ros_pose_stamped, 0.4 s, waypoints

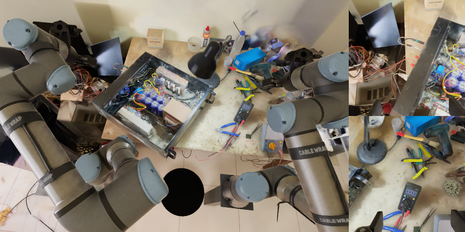R 378 -400 401, 46 1 -89, 4 -100 1, 88. L 374 401 428, 50 1 -86, -1 -100 -2, 88. Camera -131 -17 1011, 47 3 -88, 11 -99 2
right_pose: {position: {x: 0.3780, y: -0.3999, z: 0.4011}, orientation: {x: 0.971, y: 0.019, z: 0.238, w: 0.001}}
right_gripper: {position: 0.0876}
left_pose: {position: {x: 0.3736, y: 0.4012, z: 0.4284}, orientation: {x: -0.966, y: 0.007, z: -0.260, w: 0.006}}
left_gripper: {position: 0.0876}

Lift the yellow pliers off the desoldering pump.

right_pose: {position: {x: 0.4292, y: -0.4102, z: 0.3545}, orientation: {x: 0.975, y: -0.113, z: 0.190, w: -0.038}}
right_gripper: {position: 0.0786}
